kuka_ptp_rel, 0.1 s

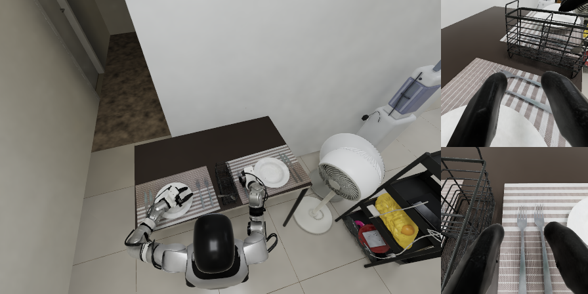R joints -33 -15 -11 -12 -16 73 37, 392 -178 129, 81 19 -55, 22 -97 0, 38. L joints -31 67 -55 11 -66 -18 -33, 334 124 132, 57 -78 -25, -81 -59 0, 31. Camera -123 -26 1061, 62 -4 -79, -9 -100 -3

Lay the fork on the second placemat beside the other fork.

R: PTP_REL {A1 0.06, A2 -0.16, A3 -0.13, A4 -0.51, A5 0.05, A6 0.20, A7 0.16}
R: GRIP(38.6)
L: GRIP(32.1)
